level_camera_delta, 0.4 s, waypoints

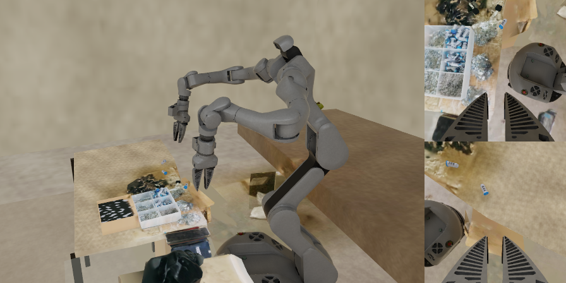R -205 752 2093, -16 98 -10, -73 -5 68, 30. L -46 730 1436, -10 98 17, 90 2 44, 34. Base. Camera 855, 0 34 94, 100 0 0

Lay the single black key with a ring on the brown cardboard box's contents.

R500500500500500500501 L500500500500500500502 B516511493
